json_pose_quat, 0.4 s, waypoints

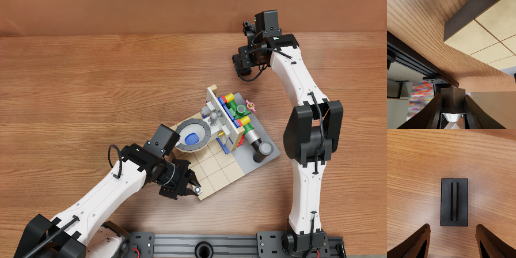R 581 -153 103, 48 12 -87, 25 -97 0, 49. L 142 28 115, -25 -66 -71, 93 -36 0, 22. Camera 25 33 888, 36 0 -93, 0 -100 0
{"right": {"position": [0.581, -0.153, 0.103], "rotation": [0.033, -0.959, -0.119, -0.256], "gripper": 0.049}, "left": {"position": [0.142, 0.028, 0.115], "rotation": [0.215, 0.762, 0.524, -0.312], "gripper": 0.022}}

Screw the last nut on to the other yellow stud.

{"right": {"rotation": [0.033, -0.959, -0.119, -0.255], "gripper": 0.048}, "left": {"position": [0.129, 0.025, 0.194], "rotation": [0.299, 0.860, 0.357, -0.211], "gripper": 0.000}}
